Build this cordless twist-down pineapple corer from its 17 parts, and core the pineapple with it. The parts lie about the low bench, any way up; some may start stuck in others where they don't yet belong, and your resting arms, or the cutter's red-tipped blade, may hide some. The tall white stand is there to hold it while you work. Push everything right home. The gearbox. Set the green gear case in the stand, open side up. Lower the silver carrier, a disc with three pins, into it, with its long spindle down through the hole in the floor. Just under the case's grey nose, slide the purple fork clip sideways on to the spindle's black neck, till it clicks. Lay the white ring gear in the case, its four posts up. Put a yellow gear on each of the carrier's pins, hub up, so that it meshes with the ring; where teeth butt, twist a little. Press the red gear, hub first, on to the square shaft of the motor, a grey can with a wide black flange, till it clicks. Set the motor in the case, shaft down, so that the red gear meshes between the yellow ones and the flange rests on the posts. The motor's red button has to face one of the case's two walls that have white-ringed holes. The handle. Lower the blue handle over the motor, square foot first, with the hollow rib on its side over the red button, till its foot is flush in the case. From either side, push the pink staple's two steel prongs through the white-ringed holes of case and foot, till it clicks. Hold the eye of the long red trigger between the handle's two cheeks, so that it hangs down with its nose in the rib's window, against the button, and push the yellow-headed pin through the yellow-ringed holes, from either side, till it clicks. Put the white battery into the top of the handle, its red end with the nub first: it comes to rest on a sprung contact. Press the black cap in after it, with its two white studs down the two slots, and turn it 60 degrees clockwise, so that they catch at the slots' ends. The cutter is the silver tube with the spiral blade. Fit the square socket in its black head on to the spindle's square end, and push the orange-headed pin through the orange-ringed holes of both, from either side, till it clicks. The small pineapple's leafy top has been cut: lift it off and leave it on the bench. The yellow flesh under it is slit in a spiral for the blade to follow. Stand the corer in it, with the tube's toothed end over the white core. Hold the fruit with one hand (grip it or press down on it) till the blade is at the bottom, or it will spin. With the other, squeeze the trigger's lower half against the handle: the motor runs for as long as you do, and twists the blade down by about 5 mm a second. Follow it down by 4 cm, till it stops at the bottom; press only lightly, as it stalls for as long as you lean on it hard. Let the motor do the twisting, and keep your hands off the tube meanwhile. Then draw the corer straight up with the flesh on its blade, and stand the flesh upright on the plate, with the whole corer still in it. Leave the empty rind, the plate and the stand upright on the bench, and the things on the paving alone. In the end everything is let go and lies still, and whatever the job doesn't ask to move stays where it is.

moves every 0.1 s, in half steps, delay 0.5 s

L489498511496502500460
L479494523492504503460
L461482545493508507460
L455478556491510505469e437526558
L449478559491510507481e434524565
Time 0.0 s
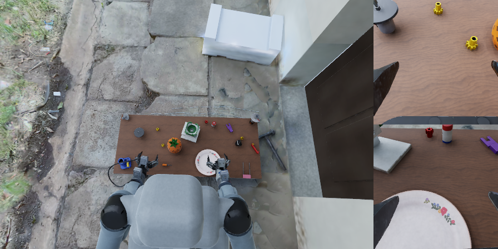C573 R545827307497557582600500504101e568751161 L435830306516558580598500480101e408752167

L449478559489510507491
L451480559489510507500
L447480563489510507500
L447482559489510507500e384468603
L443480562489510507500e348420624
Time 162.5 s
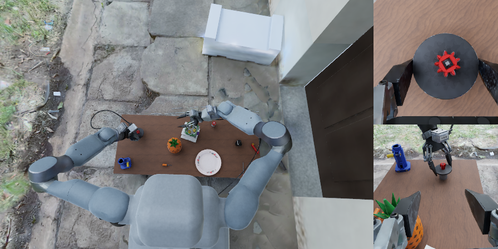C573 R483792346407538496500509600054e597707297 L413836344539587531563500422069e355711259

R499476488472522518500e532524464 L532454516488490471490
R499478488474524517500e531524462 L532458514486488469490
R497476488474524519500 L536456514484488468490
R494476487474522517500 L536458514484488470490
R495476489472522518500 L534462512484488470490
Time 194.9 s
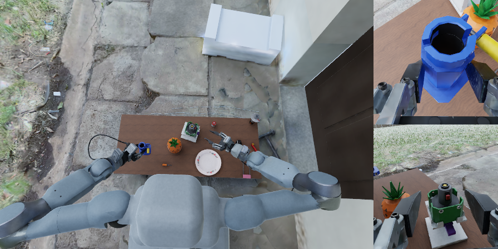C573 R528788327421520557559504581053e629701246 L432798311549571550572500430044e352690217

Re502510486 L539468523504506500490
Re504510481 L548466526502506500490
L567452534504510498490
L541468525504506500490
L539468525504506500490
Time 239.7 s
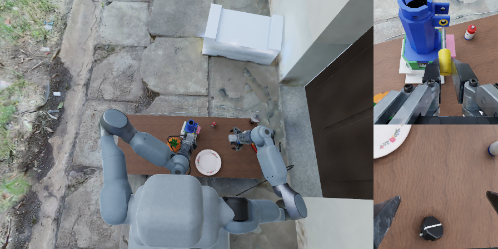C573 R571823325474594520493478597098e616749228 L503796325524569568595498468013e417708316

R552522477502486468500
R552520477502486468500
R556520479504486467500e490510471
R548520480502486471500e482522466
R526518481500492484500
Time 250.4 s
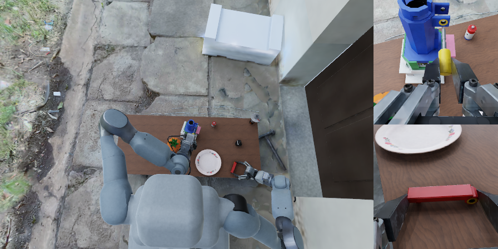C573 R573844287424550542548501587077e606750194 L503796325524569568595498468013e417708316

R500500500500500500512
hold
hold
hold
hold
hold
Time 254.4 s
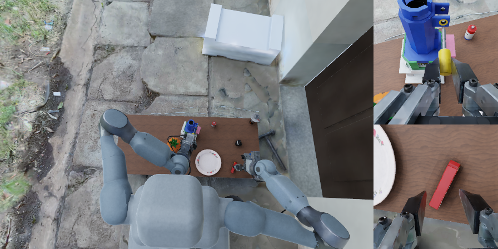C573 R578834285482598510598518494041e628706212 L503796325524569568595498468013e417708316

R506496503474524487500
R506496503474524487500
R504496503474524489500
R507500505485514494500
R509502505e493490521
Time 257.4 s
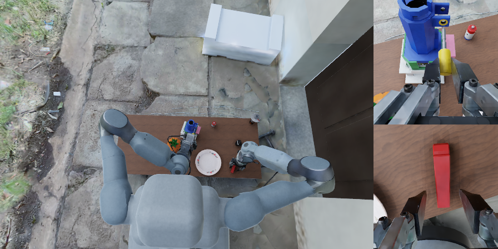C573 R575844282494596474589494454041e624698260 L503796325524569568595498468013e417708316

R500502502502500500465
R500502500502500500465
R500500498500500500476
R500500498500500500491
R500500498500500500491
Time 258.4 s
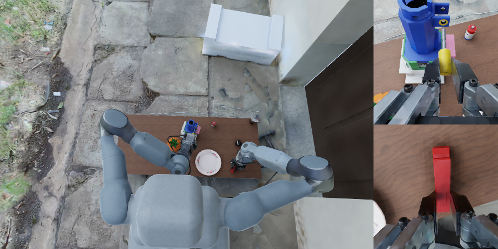C573 R575845282494597475589494454015e624698260 L503796325524569568595498468013e417708316

hold
R500488500
R500476500
R497456504
R495440505502498502490
R482446516511490507490
R473460526519484510490
R466472533524480511490
R460478535526478513490
R458478537528478515490
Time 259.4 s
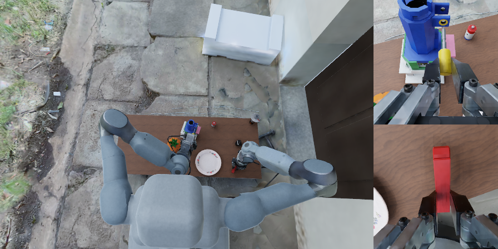C573 R575837282495597475589493455015e626697255 L503796325524569568595498468013e417708316

R460480535528478515490
R460480535528478515490
R460480535528476515490
R462480535528478513490
R464480535526478513490
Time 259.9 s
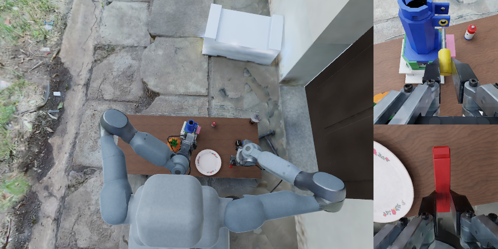C573 R569831290489599493595508470015e629697243 L503796325524569568595498468013e417708316

R462480537528478513490
R464482537528478513490
R464484531526478513490
R468486530526478513490
R470486532526478513490
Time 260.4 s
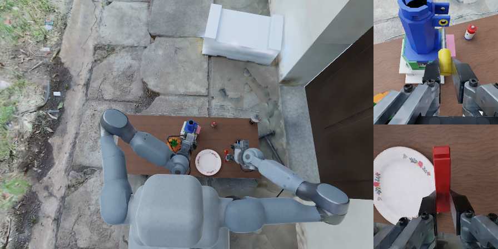C573 R558825301475595517597526498015e630699234 L503796325524569568595498468013e417708316

R470488532526478513490
R470488534528478511490
R470490532526478511490
R470490530526476511490
R472490532526476511490
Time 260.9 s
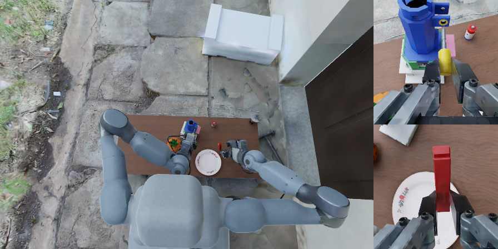C573 R548819311459584534591534525015e630700233 L503796325524569568595498468013e417708316

R472490532526478511490
R472490534528478511490
R470490534528476511490
R470492534527476509490
R470490536527476509490
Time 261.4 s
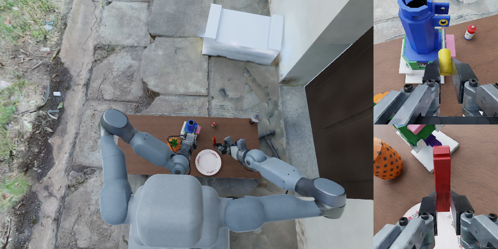C573 R538814320442568544578533552015e629699242 L503796325524569568595498468013e417708316

R470490536526478511490
R472490538526478511490
R476492533525480509490
R485498524517486506490
R486500518513488504490e493530511
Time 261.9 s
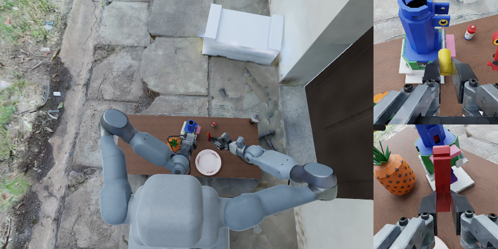C573 R530810328427551546564525573015e626700255 L503796325524569568595498468013e417708316

R486496518513490504490e496532502
R488492520513492504490
R490496515510492503490
R487498512508492503490
R493500507504496501490e501524492
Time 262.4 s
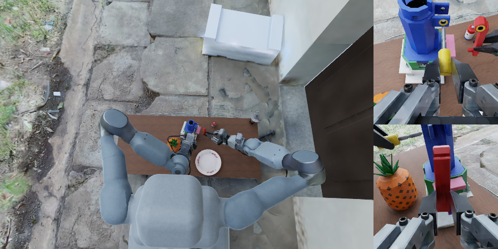C573 R523806335415535540547513587015e621706268 L503796325524569568595498468013e417708316

R493500507504496501490e504528485
R496496513506496503490
R494496513508494503490
R495498507504496501490
Re501512494
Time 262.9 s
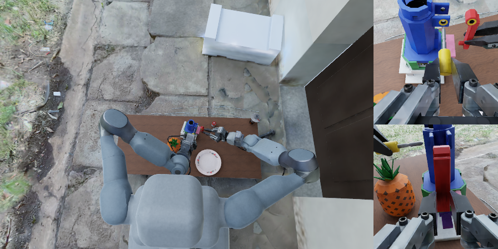C573 R520805338412529537541507591015e619711270 L503796325524569568595498468013e417708316

Re503510492
hold
hold
hold
hold
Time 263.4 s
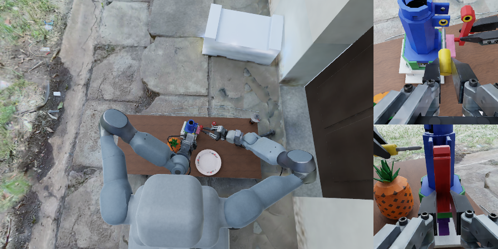C573 R519804340410525536538504592015e619714269 L503796325524569568595498468013e417708316

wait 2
R498500502
R496500502
R492500503
R490500501e502520488
R490500501500498502490e502524486
R494498503
R495498505
R492498503
R492498503e501516490
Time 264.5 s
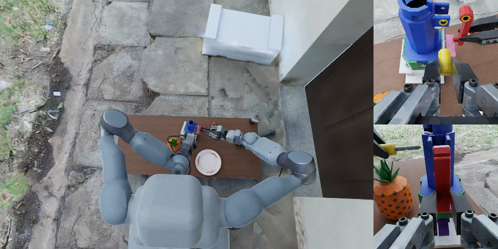C573 R518804340410526536538504593015e620716268 L503796325524569568595498468013e417708316

R490498503e500520488
R496498500
R498498500
hold
hold
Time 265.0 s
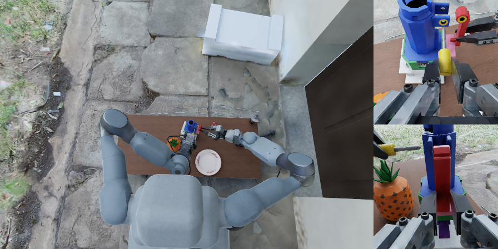C573 R517804341410525535537504593015e620719266 L503796325524569568595498468013e417708316

hold
R496498499
R494498499
R490498501
R488500503
R486498504e497518494
R484498504e499520492
R486496504
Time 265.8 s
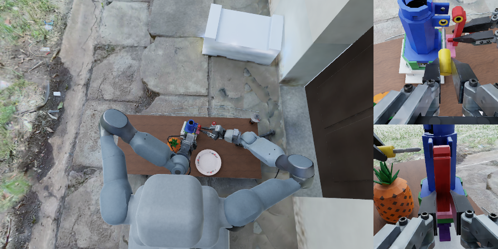C573 R516804341410525535537504593015e620721265 L503796325524569568595498468013e417708316

R488498503
R486500504
R484500502
R488500501
R492498501e500512496
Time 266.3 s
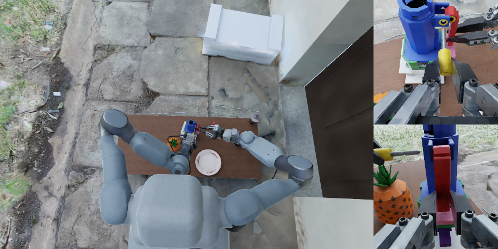C573 R514804341410525535538504593015e620723264 L503796325524569568595498468013e417708316

R496498500e499512494
hold
hold
hold
hold
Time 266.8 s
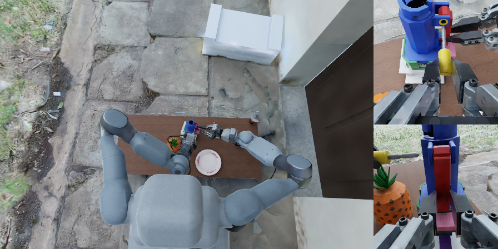C573 R512804342410525535537504593015e619724265 L503796325524569568595498468013e417708316

L501500506
L501498510
L502498514
L504496516e506478503
L504498514e508474503
L502498514
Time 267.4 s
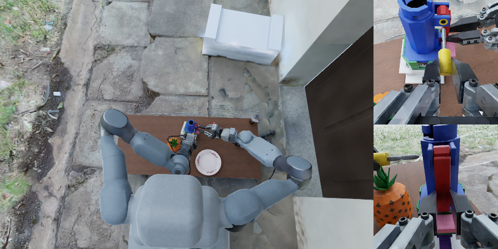C573 R512804342410525535537504593015e619725264 L503796325525569568594498467013e417707316

L500500512
L500500512
L501500512
L502498514e506482501
L501498512e506482501
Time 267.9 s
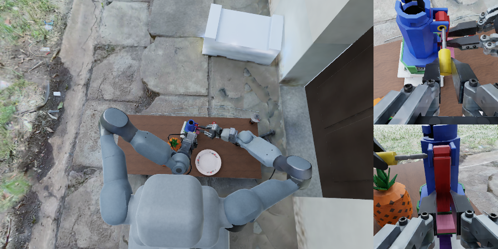C573 R512804342410525535537504593015e619725264 L504796328525569568594498467013e418705317

R498502496 L499498510
L499500504
hold
hold
hold
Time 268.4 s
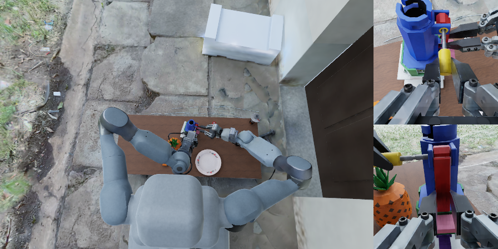C573 R512804342410525536538504593015e620724264 L505796330525569568594498467013e418703317

hold
L501500508
L504500514
L504500516
L504498516
L504498516
Re501512490 L504500516
R498498498e500514488 L504498518
R497498494 L504498520
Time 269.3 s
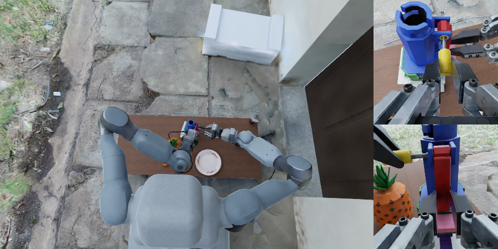C573 R512804342410525536538504592015e620725263 L505796332525569568594498467013e419702317

R495500493 L505500522
R495500489 L505500524e502492500
R492502487 L503500522e502492500
R492502485 L500500518
R490502483 L500500516
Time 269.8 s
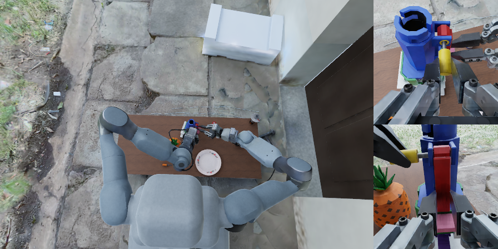C573 R512804343410525537539504592015e620726262 L506796334525570567594498467013e419702317

R490502483 L500500514
R490502483 L500500514
R490502483 L500500514
R490502483 L500502514
R490502483 L500500514
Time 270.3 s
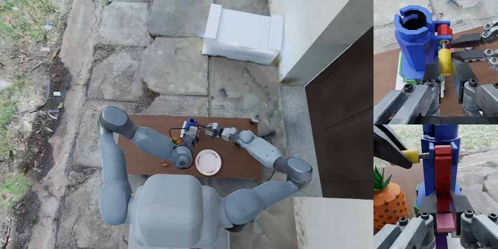C573 R513804344411525538540503592015e620726262 L507795335525570567594498467013e419701317

R490502483 L498500514
R490502483 L498500514
R490502483 L500502514
R490502483 L500502514
R490502483 L498500514
R490502483 L497500508
R490502483 L494502501
R490502483 L494502501
R490504485 L494500499
R492502487 L493500495
R495502491 L496500497
R497502492e499512492 L495500495
R498502496e499514490 L495500491
L497500490
L500500496
R504502501
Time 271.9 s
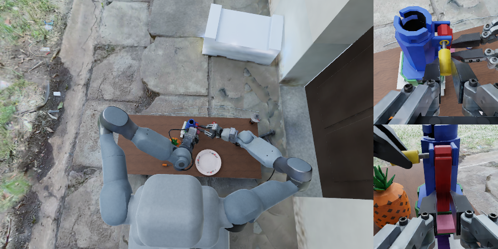C573 R512804343410525536538504592015e620726262 L506796333525570567594498467013e419701317

R504502501
R504502501
R504502501
hold
hold
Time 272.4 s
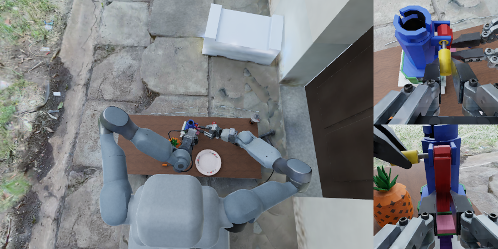C573 R511804342410525535537504593015e620728261 L505796332524569568595499468013e419701317

hold
L500498502504502498490
L500498504510502497490
L500500504504504500490
L500500504496508502490
L501496506490504503490
L499494504488498503490
L501496506494492501490
L503496508500488500490
L503498508506488499490
L503500510510492497490
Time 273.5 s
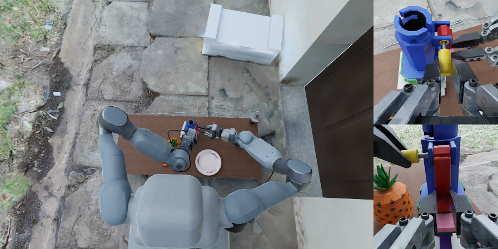C573 R512804342410525535538504593015e620728261 L505796333527570567593499464013e418701317

L499502510512502497490
L497500510510508497490
L497498506502510500490
L497498506496512502490
L499496506492506503490
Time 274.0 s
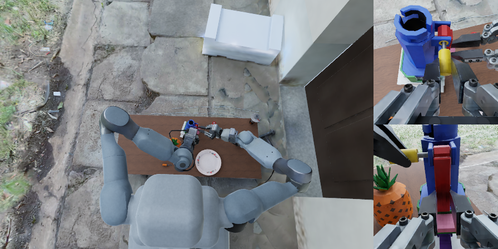C573 R512804342410525536538504593015e620728261 L506796332522569568596498471013e420701317

L499496504488498503490
L501496506496494502490
L501498508506492499490
L501500506506494497490
L501500506
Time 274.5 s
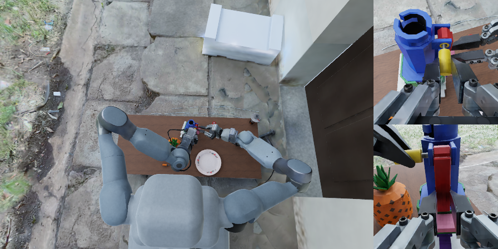C573 R512804342410525535538504593015e620728261 L506796334528569567593498463013e418700317

L501498506
L501498506
L500498504
L500500504
L500500504
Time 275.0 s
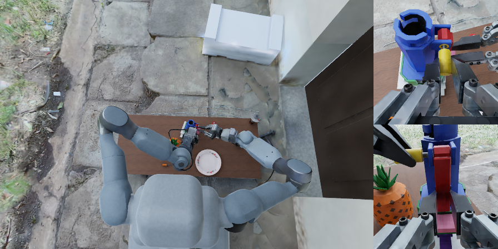C573 R512804342410525535537504593015e620728261 L506796334525570567594498467013e419700317

L500498504
L500498504
L500498504
L500500504
L500500504
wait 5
R498500498 L501498506
L501498510
R500500496 L503500512
R499500494 L503498512
R497500494 L501498510
R495500493 L499498508
R495500493 L499498508
R495500493 L499498508
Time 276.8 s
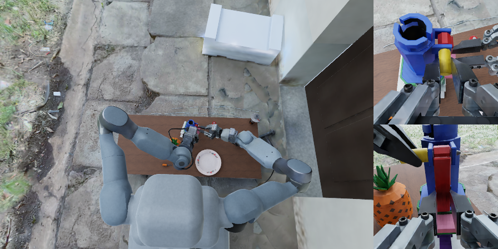C573 R512804342410525536538504592015e620728261 L506796335525569568594498467013e419700317

R495500493 L499498508
R495500493 L499498508
R495500493 L499498508
R495500493 L499498508
R495500493 L499498508
R495500493 L499498508
R495500493 L499498508
R495500493 L499498508
R495500495 L499498508
R495500495500498502515 L499498506502500502516
R497500494500498502515 L499500506502500502516
R498500500500498502512 L500500504502500500513
R505500509 L498502498500500500505
R519496508 L494492487
R533492504 L491482477
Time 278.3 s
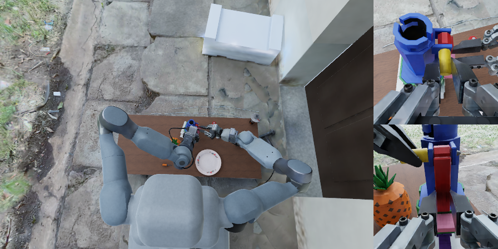C573 R512804342410525536538504592017e620728260 L507796336525570567594498467014e419700317

R541490505 L493476473
R537490505 L495478474
R529490508e509498477 L495484478
R525490509e507500479 L496486482
R524492511 L496488484e506478499
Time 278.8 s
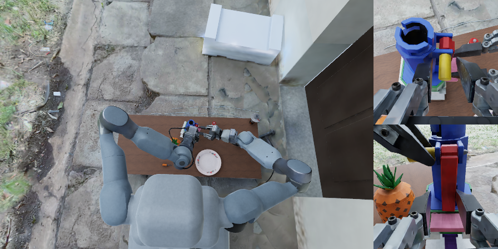C573 R513804339409524533535505593029e620728260 L506794335524569568595499468028e419700317

R522494511 L497490488e508478501
R520494512 L499492488
R522492511 L496494484
R522492511 L496494484
R516494514 L499496488
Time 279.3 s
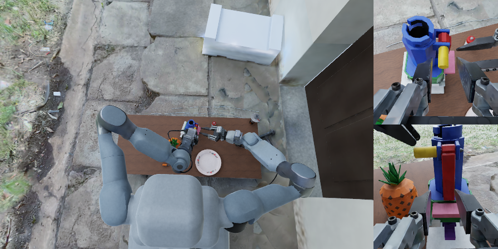C573 R518803337409524533535505593029e622726256 L505790331525569568595498468028e419697317

R512494515 L499498494
R510494515 L499498494
R510494515 L499498494
R510496517 L500500496
R510496517
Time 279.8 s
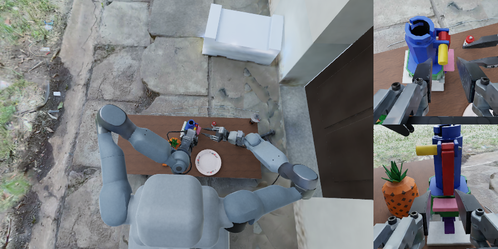C573 R521802336409524533535505593029e623725254 L504788329525569568595498468028e419694317

R508498513
R505496511
R505496511
R505498507
R505498507
R505498507
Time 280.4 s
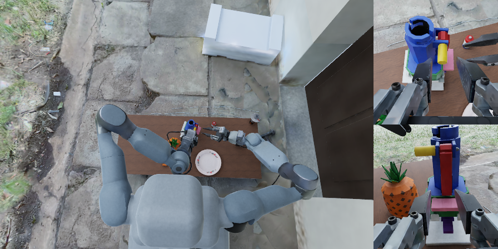C573 R521802337409524533536505593029e623725254 L504788329525569568594498467028e419694317

R505498507
R505498507
R503498506
R502498504
hold
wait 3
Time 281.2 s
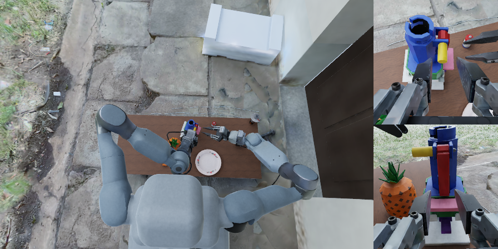C573 R522802338409524535537505593029e623725254 L504788328525569568594498467028e419694317

R505504505499502494522
R509510509497502488522
R518520516491502477515
R525528521488502469500
R527526525488502467500
R527528525488502465500
R527528525488502465500
R525528525488502465500
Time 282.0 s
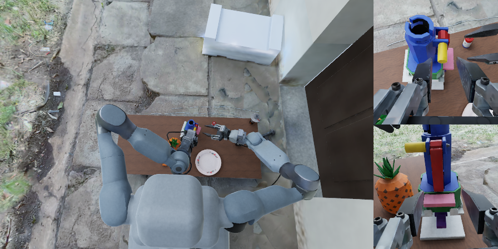C573 R524805340413534535539505592050e624723254 L504788328525569568594498467028e419694317

R523528525488502465500
R523528525488502467500
R525528525488502465500
R527532525488502465500
R526528527488502467500
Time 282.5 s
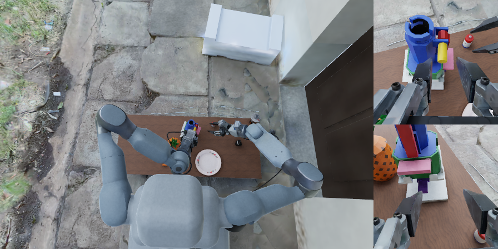C573 R533814347429563531543503590050e623719257 L504788328525569568594498467028e419694317

R525528523488502469500
R516518516493502479500
R514516512494500483500
R515518510494500483500
R509514511494500485500e480482537
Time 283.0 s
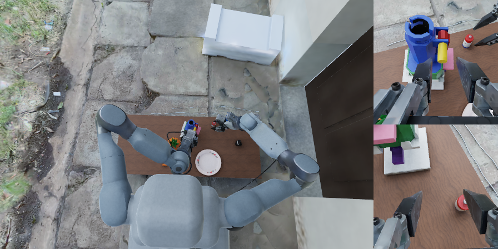C573 R540821352451583525546500589050e620718266 L504788328525569568594498467028e419694317

R511512509494502487500e482478534
R513512508496502486500
R509508505497500492500
R504510503497500492500
R509510507497500490500
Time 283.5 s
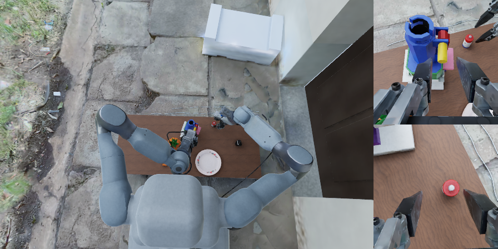C573 R545826356468593519547498588050e615717275 L504788328525569568594498467028e419694317

R507510505497500490500e481478529
R504506503e488478520
R504502501
hold
hold
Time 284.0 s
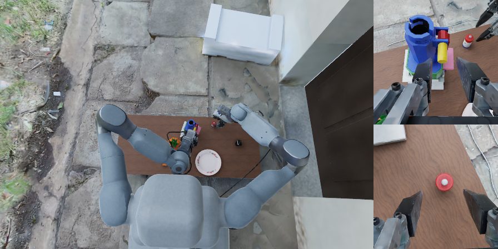C573 R547828358475595517548497588050e613714280 L504788328525569568594498467028e419694317

hold
R498514500
R494524503
R490536499
R490540499e480502521
R492538499e481498523
R500526502
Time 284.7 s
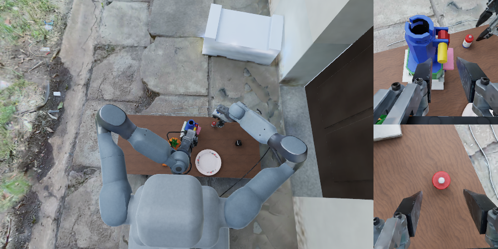C573 R548829359479596516548496588050e610712284 L504788328525569568594498467028e419694317

R500520502
R496518500
R494520497e488494514
R496518499e486490516
R500512500
